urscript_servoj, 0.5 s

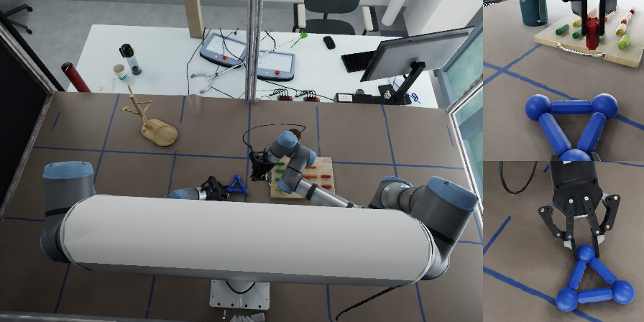R joints 38 -50 78 -55 139 -33, 441 -38 103, -25 44 -86, 93 37 -8, 16. L joints -19 -113 -77 -173 -85 -20, 400 89 19, 39 -67 -63, -86 -50 0, 34. Camera -144 5 1489, 44 1 -90, 4 -100 1
servoj([0.6606, -0.8715, 1.3612, -0.9587, 2.4185, -0.5813]) # right
rq_move(207) # right
servoj([-0.3320, -1.9798, -1.3396, -3.0165, -1.4843, -0.3528]) # left
rq_move(156) # left

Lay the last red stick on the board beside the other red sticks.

servoj([0.7240, -0.9791, 1.6202, -1.7091, 2.0529, -0.7890]) # right
rq_move(254) # right
servoj([-0.3301, -1.9775, -1.3384, -3.0104, -1.4867, -0.3533]) # left
rq_move(254) # left
